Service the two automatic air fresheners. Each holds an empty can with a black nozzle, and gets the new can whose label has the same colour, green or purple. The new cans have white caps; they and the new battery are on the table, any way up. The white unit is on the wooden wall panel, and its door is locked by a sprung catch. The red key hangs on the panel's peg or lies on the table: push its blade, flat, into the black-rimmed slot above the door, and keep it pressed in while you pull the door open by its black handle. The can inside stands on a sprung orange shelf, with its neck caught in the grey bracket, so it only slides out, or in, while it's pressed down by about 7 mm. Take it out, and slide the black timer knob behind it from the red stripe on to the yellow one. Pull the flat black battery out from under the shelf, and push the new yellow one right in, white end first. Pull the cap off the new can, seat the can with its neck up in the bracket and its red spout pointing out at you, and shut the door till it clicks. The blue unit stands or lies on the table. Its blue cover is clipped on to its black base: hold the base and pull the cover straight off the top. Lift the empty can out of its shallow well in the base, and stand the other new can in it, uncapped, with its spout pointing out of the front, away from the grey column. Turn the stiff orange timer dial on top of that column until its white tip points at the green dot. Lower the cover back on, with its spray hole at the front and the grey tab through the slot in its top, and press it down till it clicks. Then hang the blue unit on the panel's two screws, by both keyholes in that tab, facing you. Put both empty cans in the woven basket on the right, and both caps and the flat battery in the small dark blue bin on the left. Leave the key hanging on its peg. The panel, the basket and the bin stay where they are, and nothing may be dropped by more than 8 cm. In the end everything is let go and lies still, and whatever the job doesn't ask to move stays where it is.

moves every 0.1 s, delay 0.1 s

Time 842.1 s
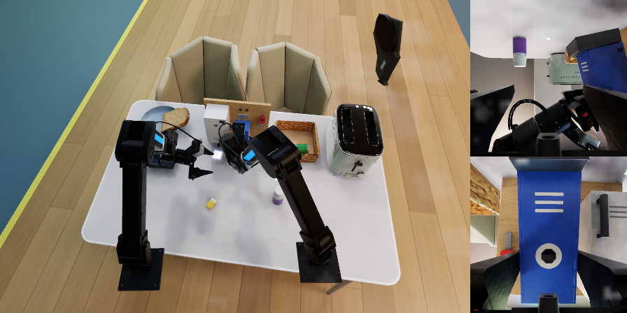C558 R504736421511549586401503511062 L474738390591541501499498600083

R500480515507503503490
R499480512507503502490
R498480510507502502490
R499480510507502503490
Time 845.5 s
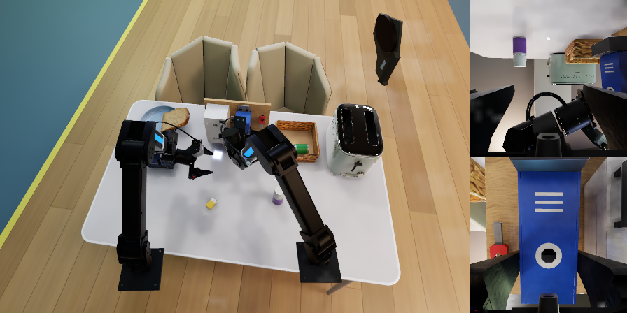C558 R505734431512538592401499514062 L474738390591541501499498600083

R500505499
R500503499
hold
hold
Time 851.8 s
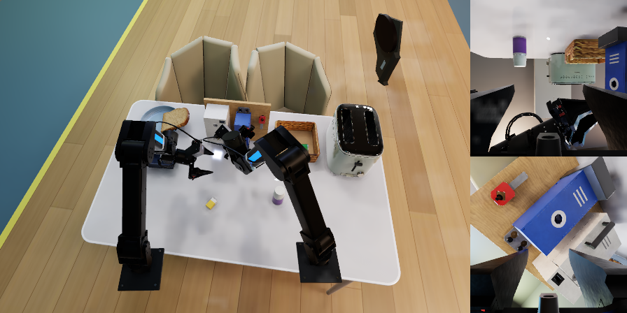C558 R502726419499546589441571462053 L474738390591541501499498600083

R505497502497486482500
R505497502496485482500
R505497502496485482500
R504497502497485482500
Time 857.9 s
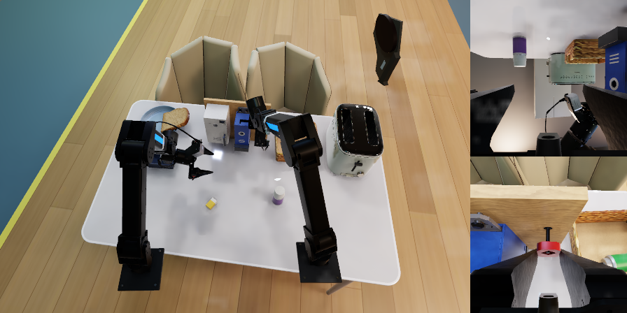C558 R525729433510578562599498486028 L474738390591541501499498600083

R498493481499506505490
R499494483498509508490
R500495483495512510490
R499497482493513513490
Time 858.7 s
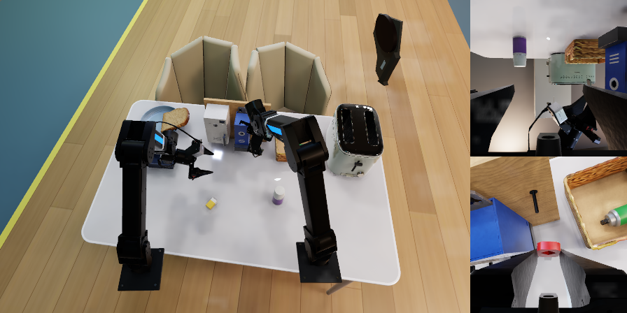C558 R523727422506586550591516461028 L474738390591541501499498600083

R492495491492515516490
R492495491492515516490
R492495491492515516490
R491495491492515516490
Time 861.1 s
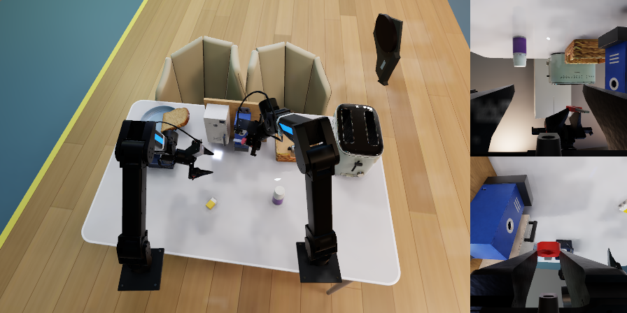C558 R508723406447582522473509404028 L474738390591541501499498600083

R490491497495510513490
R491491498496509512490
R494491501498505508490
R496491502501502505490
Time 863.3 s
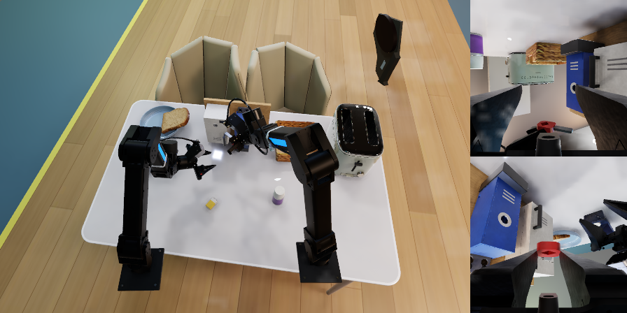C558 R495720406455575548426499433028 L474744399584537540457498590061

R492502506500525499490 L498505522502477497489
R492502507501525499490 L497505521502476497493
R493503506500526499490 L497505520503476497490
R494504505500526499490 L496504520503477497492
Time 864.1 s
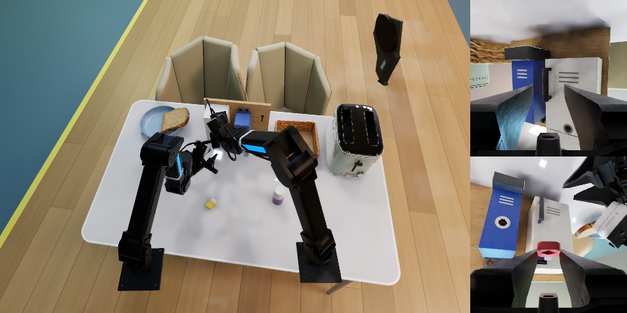C558 R485720408485575565402498481028 L474749412554532578418499557035

R497504504500525497490 L494501513502484498500
R499504504500522497490 L495499506502492499500
R505505502500515497490 L496498502502497499500
R508504504500509496490 L496498501
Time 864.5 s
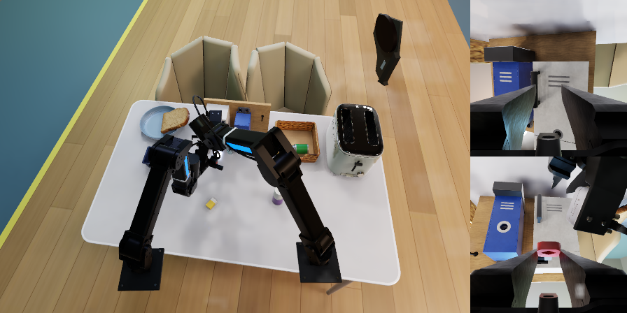C558 R480720410503575566400497508028 L474751415542530586410500544030

R509503507501505496490 L497498501
R508503509501504496490 L497498501
R508503509501503496490 L498499501
R508503509501503496490
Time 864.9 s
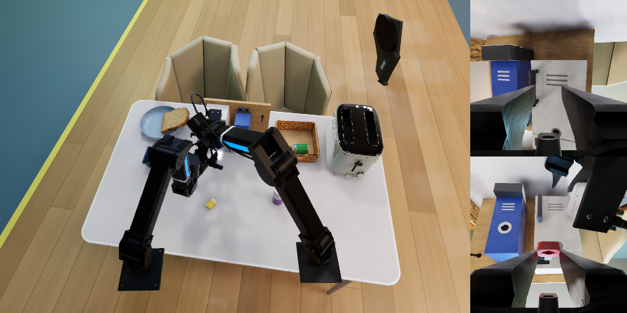C558 R480720412505576565401497511028 L473750416541529587410499543030

R508503508501503496490
R507504505501502496490
R507504502501502496490
R506503501501502496490
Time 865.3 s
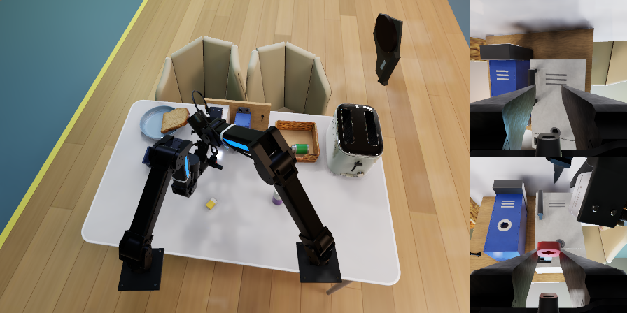C558 R480720414505575565401497512028 L473750416540528587409499542030

R507503501501502496490
R507503501501502496490
R507504501501502496490
R506503501501501497490
R503502500
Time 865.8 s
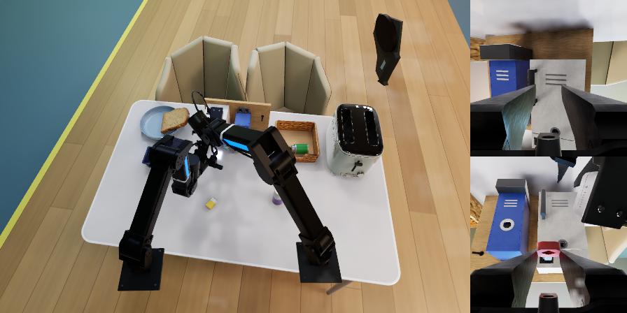C558 R482720414508575566401499513028 L473750416540528587409499542030

hold
hold
hold
R501500500
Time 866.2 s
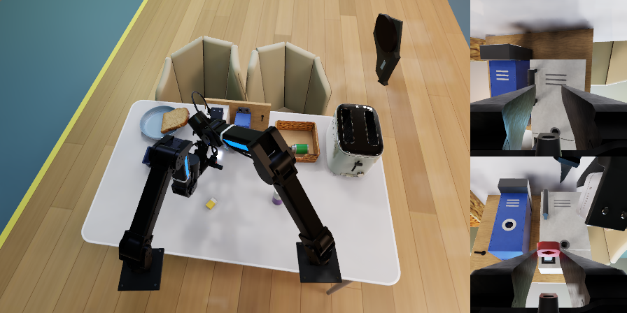C558 R482721414509575566401500513028 L473750416540528587409499542030

R501500500
R501499503
R501498506
R500498507
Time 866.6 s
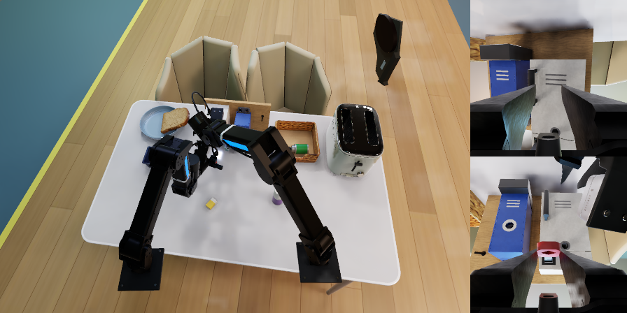C558 R482720415509574566401500513028 L473750416540528587409499542030

R500500507
R500501506
R500500507
R500499505
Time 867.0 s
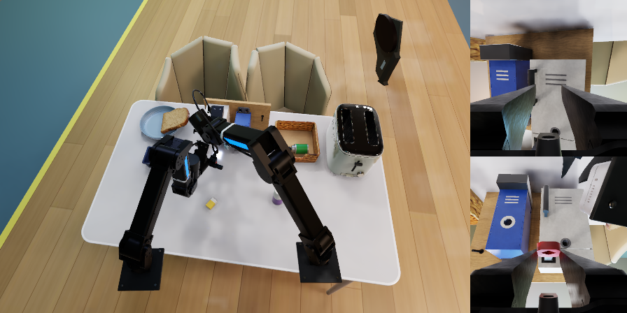C558 R483721417509574566401500513028 L473750416540528587409499542030

hold
hold
hold
R500499506 L508498503
R501499512 L516495507
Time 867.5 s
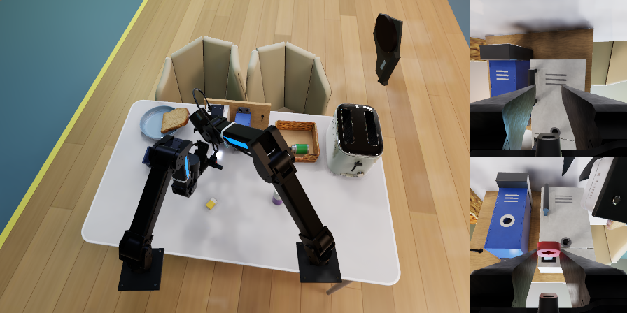C558 R483721418509575566401500513028 L473750416540528587409499542030

R502499516 L522494509
R502498516 L524492510
R501498510 L519494511
R502499508 L515496511
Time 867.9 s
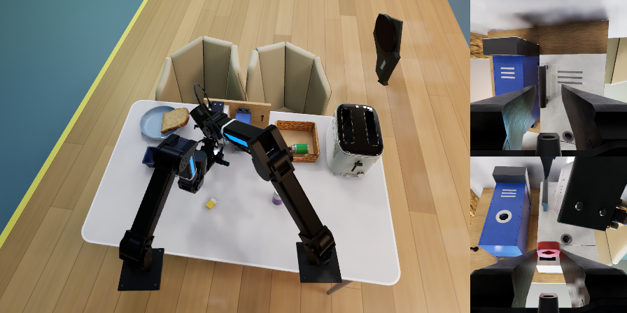C558 R483720421509576565401501512028 L482748420540528587409499542030

R502499507 L511500513
R502499507 L508503514
R502498508 L505505509
R502499507 L503506504
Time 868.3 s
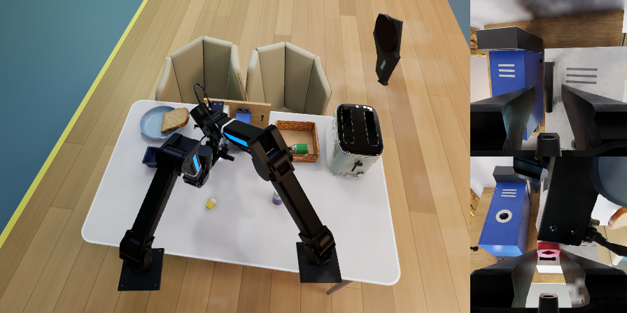C558 R483720421509576565401501512028 L485747425540528587409499542030

R502499507 L502503502499500500469
R502499507 L501502500499500500469
R502498507 L501502499499500500484
R502499507 L501502500499500501490
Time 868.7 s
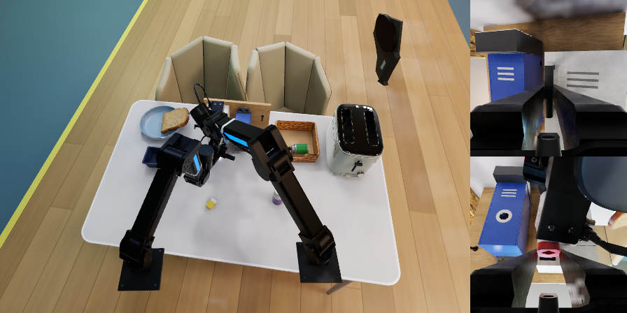C558 R483720422509576565401501512028 L486748425540528587409499542011

R502499507 L500502500499500501490
R502498507 L500503499499500500489
R501498507 L496503495
R501499507 L493503490
R502499507 L493503491
R502498507 L493502492
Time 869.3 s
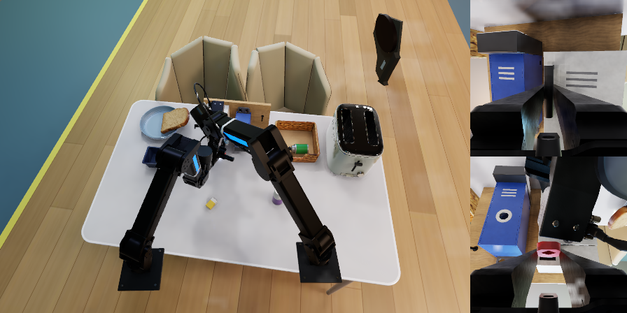C558 R483720422509576565401501512028 L484748424540527587409500542011

R501498507 L492503491
R501499506 L491503492
R501499506 L494502494
R502499507 L494502494
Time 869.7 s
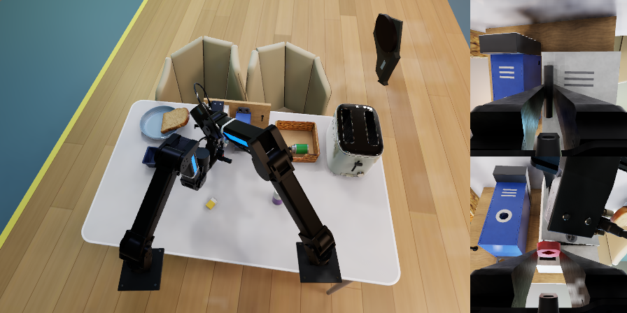C558 R483720422509576565401501512028 L482748422541527587409500542011

R502499507 L493503494499500501490
R501499507 L492502493
R502499507 L492502493
R501498507 L494502495
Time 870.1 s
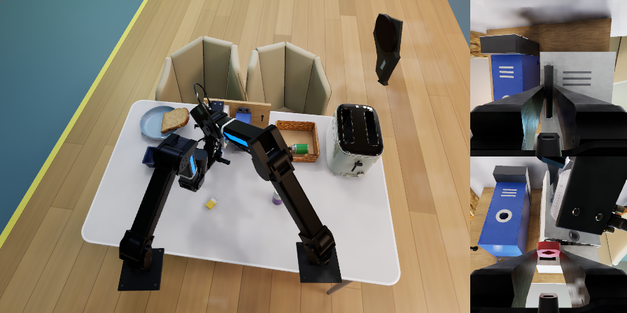C558 R483720422509576565401501512028 L481748420541528587410499543011

R502498507 L496502496
R502499506 L498502497
R501499506 L498502498
R501498507 L497502498
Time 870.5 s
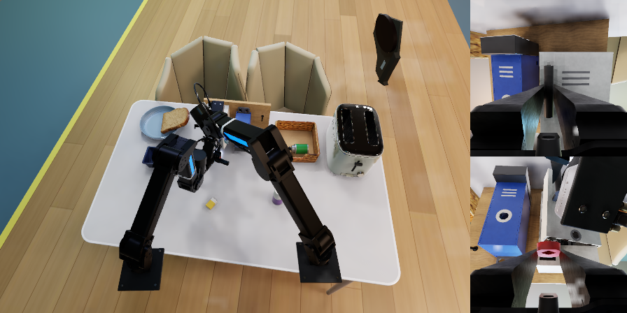C558 R483720422509576565401501512028 L480748420541528587410499543011

R501498506 L497502498
R502499506 L498502498
R502499507 L499502499
R501498507 L499502499
R501498506 L499502499
R501499506 L499502499
R501499505 L488502494499505500490
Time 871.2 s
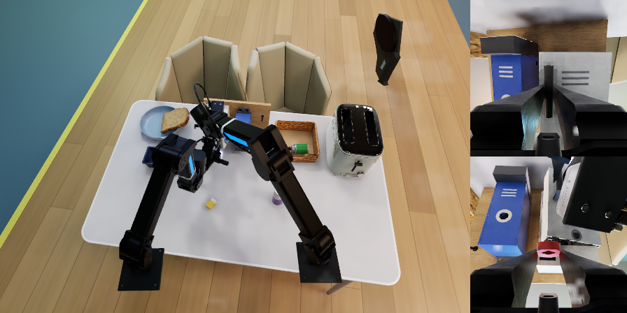C558 R483720422509576565401501512028 L479748419541528587410499543011

R501499503 L477502489499510501490
R501499501 L471502489499513501490
R501499499 L468502492500512501490
R500499497 L467501497500512500490
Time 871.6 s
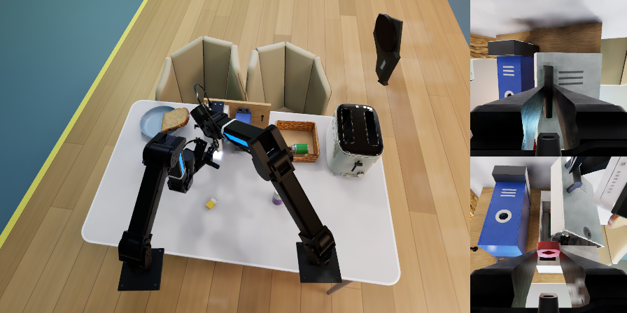C558 R483721421508575565401501512028 L471748415554529579417499556011

R500498497 L465501502500511500490
R499498488 L464501508500511501490
R498498480 L462501512500509501490
R498498473500501499490 L460501519500507501490
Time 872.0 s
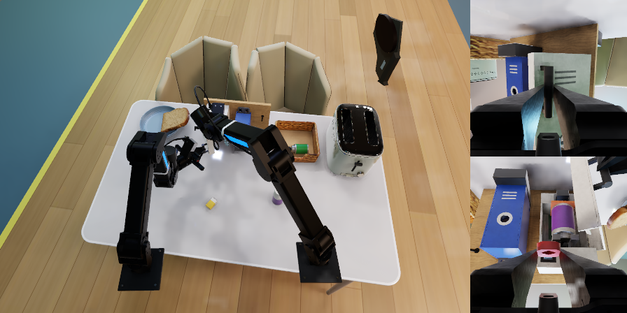C558 R483721419508575566401500512028 L461748415569528566431500572011

R498498469499500498490 L460500525500506501490
R503497475499495495490 L461500532500504502490
R507497483498491492490 L463500538500502503490
R509496491498487488490 L469500543501502504490
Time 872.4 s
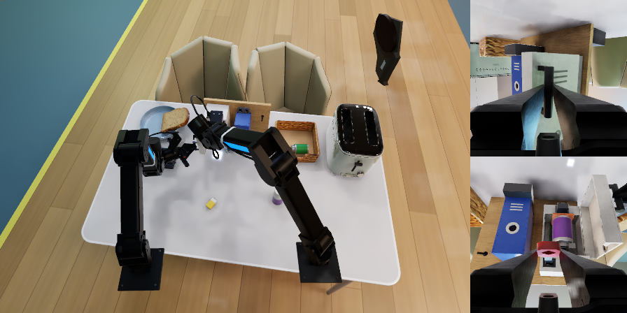C558 R483721409509575565400505507028 L450748422580527554444501583011

R511496493497484487490 L478499542501505503490
R512497494497483486490 L489499536500508502490
R511497494496482486490 L494498532500509502490
R510497494496482486490 L498498522500505502490
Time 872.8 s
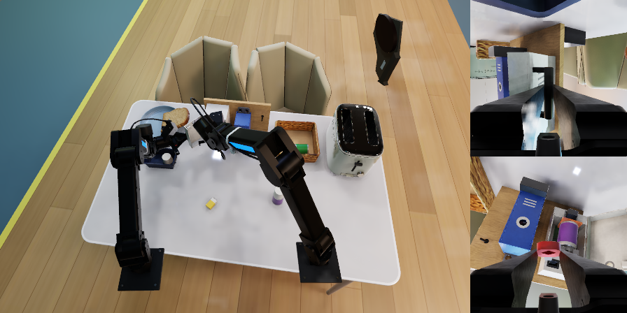C558 R489720409510576564403521490028 L444748434584528547451500587011

R510497493496481486490 L500499511
R510497493496481486490 L500498507500500501514
R510497494495481487490 L500498507500500501511
R510498494495482487490 L492495501501500500508
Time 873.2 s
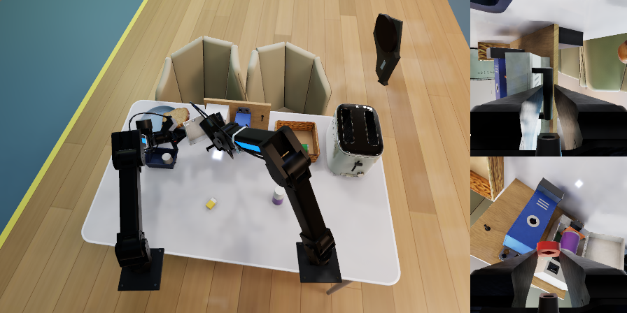C558 R495719407510578562414539465028 L443749438584530544453500588021

R510498493496482486490 L485492493
R510499492495481486490 L479488490503501499500
R510498493495481486490 L476482491504502499500
R509498493495481487490 L488484496504503499500
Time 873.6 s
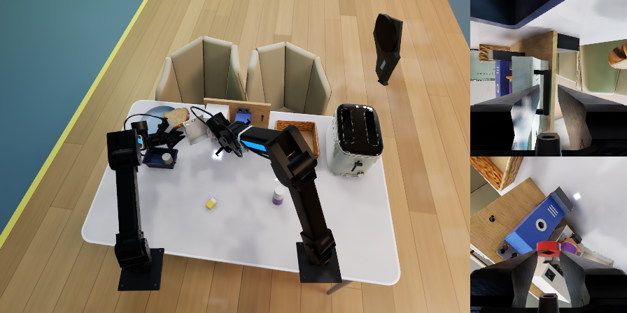C558 R499718407511579561430549449028 L437749435584531545452502588021

R510499494496482486490 L499489499503503499500
R509499494496482486490 L504491501504503499500
R509499495496482486490 L504490502504503499500
R509499496496481487490 L502490503504502499500
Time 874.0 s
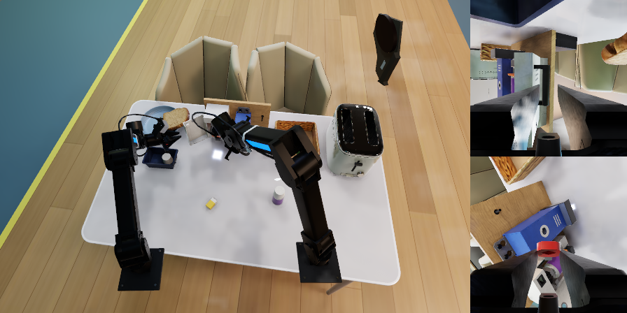C558 R504718406512579560452557433028 L434748433584531544453502588021

R509500497496481487490 L502490503504502499500
R507499498496481487490 L502491503503502499500
R506499498496482487490 L501494502
R506500498496482487490 L500498501
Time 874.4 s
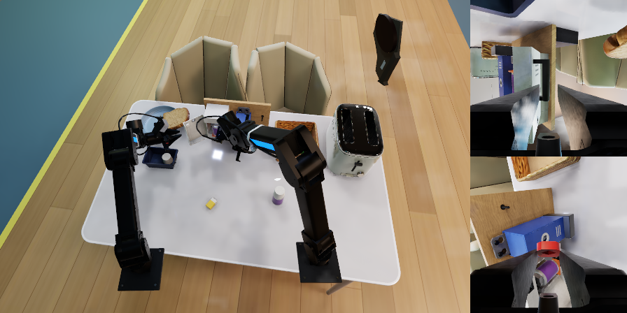C558 R509718407514580559479561423028 L435746434585529544454500589021

R506501499496481486490
R506502500497481486490
R506501501497481487490
R506501502497481487490
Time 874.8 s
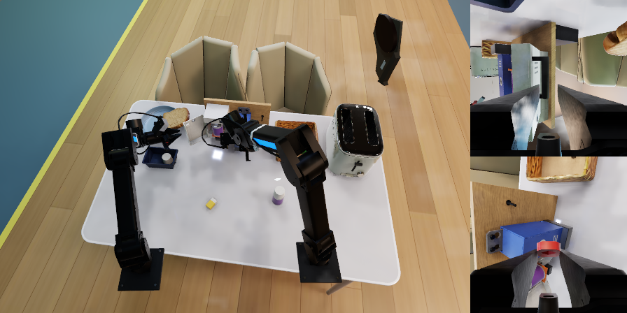C558 R513718408516579559511558419028 L435745434585529544455499589021

R505501503497481487490
R504502503497481487490
R503504504498481487490
R503505504498481487490
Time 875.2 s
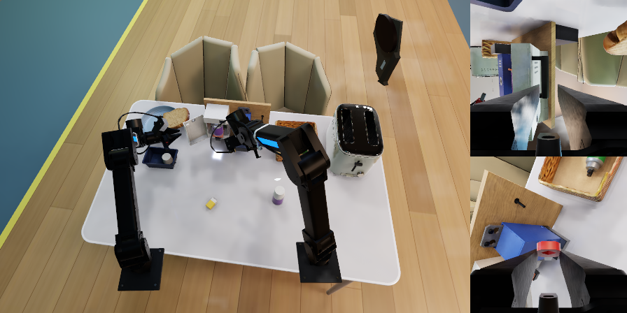C558 R516718411517578561534553423028 L435745434585529544455499589021

R503506505497481486490
R503507507497481486490
R502508507497481487490
R501507508498481487490
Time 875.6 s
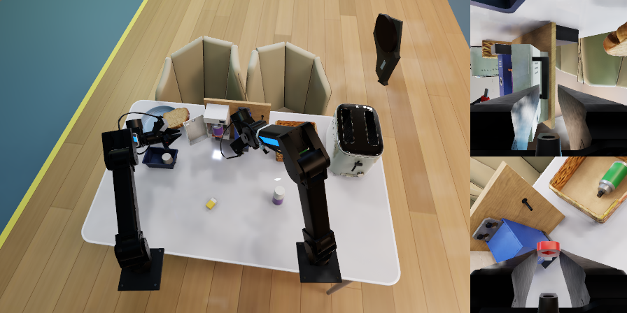C558 R519720416518575564562542434028 L435745434585529544455499589021

R501508508498481487490
R501509508497480487490
R501509509497480487490
R500509509498480486490
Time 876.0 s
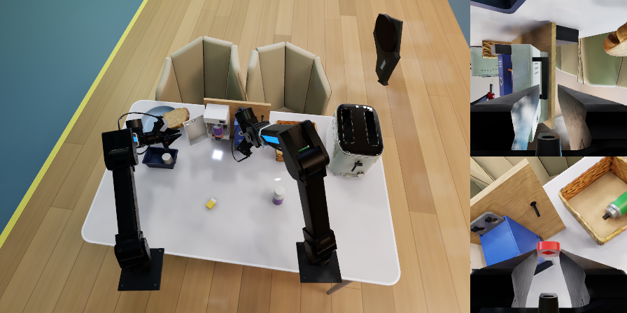C558 R522722420517573566581528449028 L435745434585529544455499589021

R500508509498480486490
R500507509498480487490
R500507509498481487490
R500507510498481487490
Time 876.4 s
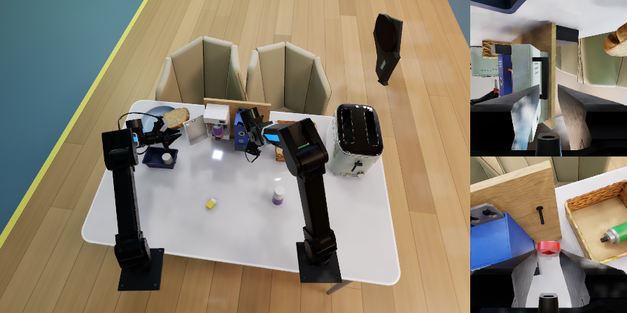C558 R524724425515571569594511468028 L435745434585529543455499589021

R499507509498482488490
R498505506498487492490
R495504504498492497490
R494504504498495499490
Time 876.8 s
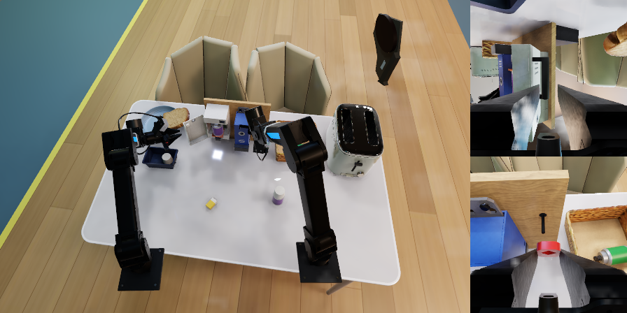C558 R525726429513570570598500482028 L435745434585529544455499589021

R495504504498497500490
R497504503498497500490
R497505503498497500490
R496505503497497500490
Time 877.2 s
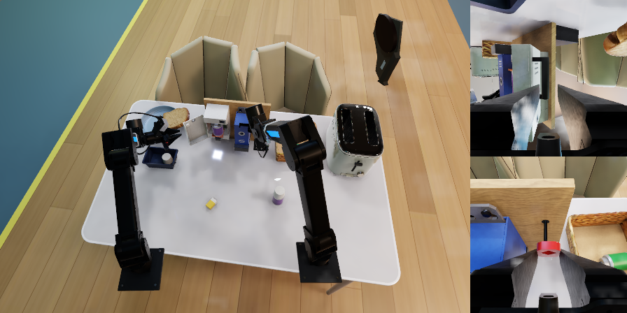C558 R526726432513570571599499484028 L435745434585529544455499589021

R495504500498497501490
R495504496498498501490
R495504495498498501490
R495504495497498501490
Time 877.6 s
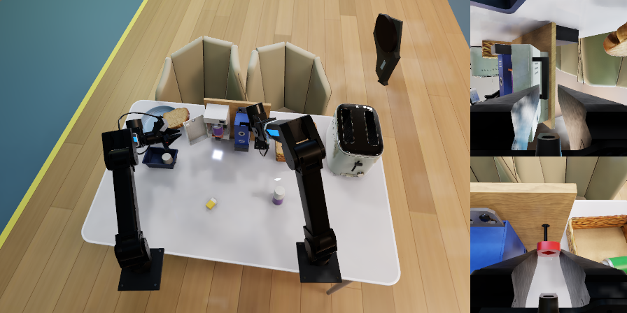C558 R525726433512570571599499485028 L435745434585529544455499589021

R495504495497498501490
R495504495498498501490
R496502497
R498501498
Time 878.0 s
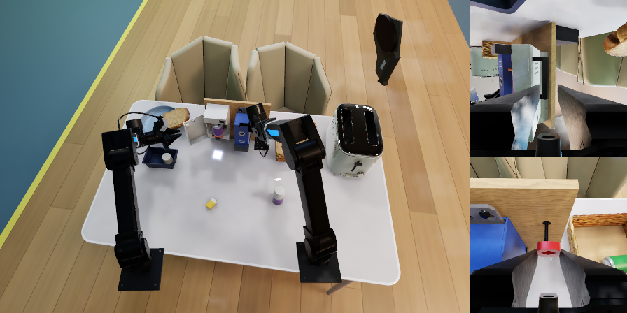C558 R525727432511571570599499485028 L435745434585529544455499589021

hold
hold
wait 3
R500500503 L506501490500496500500
R500501507 L511502480500492500500
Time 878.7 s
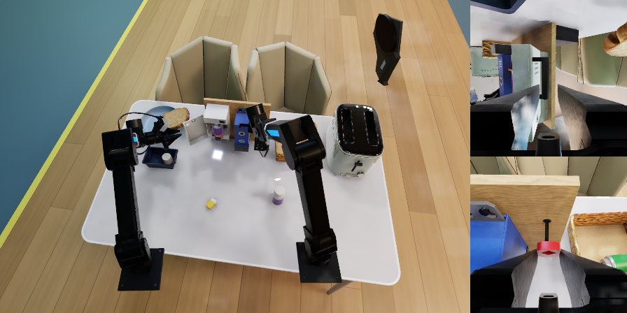C558 R525727432511571570599499486028 L436746432585529544454501589021

R501502512 L513500480501490501500
R502505513 L512495483503490502500
R504506512 L514496481502487502508
R503505511 L516498478501485501508
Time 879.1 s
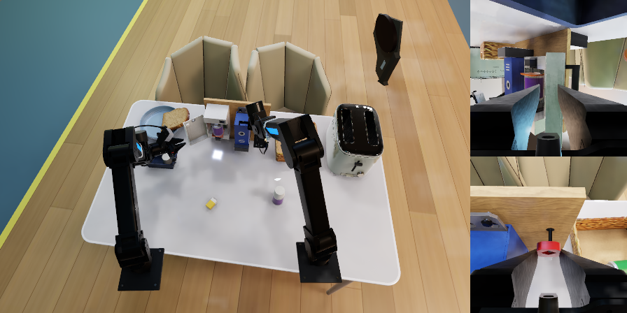C558 R525728437510571570599500486028 L442748421579530554443501582025

R502504510 L516498480502485501500
R502505507 L517497482502484501500
R502507503 L519496483502482501500
R501506501 L515495489503485500500
